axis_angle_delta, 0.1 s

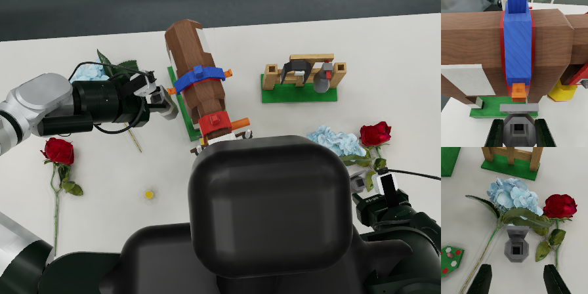R 149 -333 147, 62 15 -77, 24 -97 0, 56. L 395 145 237, 19 -78 -60, -97 -23 0, 31. Camera 60 26 1192, 22 -2 -98, -8 -100 0

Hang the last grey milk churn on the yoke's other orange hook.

right position: 0.0 0.0 0.0; rotation: -0.06 -0.64 -0.76 0.2; gripper: 5.7
left position: 0.0 0.1 -0.2; rotation: -0.53 -0.13 0.84 0.1; gripper: 0.0
